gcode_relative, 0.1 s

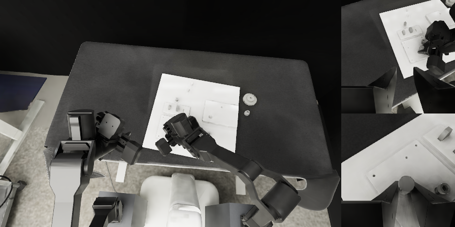R 321 66 38, 45 45 -77, 70 -71 0, 13. L 234 206 237, 61 -32 -73, -46 -89 0, 22. Camera 19 55 854, 43 2 -90, 8 -100 2

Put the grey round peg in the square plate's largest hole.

T1 G91 G1 X-0.4 Y0.5 Z-1.6 A0.0 B0.0 C0.0 S7.0
T2 G91 G1 X0.0 Y0.0 Z0.0 A0.0 B0.0 C0.0 S21.5
